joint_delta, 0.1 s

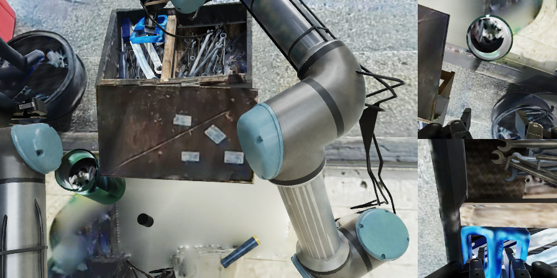R joints 103 -56 56 -100 -73 -56, 710 63 289, 11 32 -94, -94 33 0, 29. L joints 81 -107 100 -103 -88 -5, 463 376 408, 34 -2 -94, 7 100 0, 61. Camera 4 -7 1064, 38 1 -93, -28 -95 -13

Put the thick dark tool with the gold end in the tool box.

R499499485514502500499 L500500500500500500501
